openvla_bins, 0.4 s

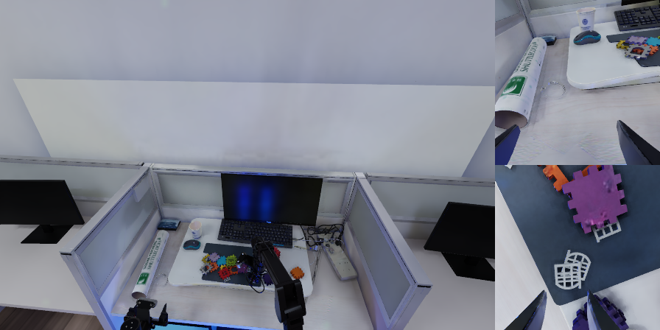R 40 535 1115, -16 77 62, 46 -49 74, 38. L -391 590 981, 7 -25 97, 99 11 -4, 87. Camera 1121, 0 -86 -50

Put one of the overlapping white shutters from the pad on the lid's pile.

125 132 130 127 125 126 109 128 128 128 128 128 128 255
